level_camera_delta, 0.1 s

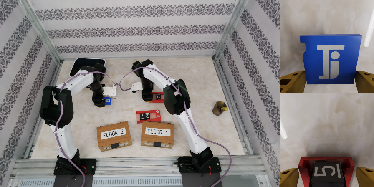R 29 860 570, 13 99 -1, 4 0 100, 65. L -242 828 515, 5 100 -1, 8 -1 -100, 56. Camera 893, -2 83 56, 100 3 0

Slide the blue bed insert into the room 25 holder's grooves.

R502499499500502501499 L500500500500500500493
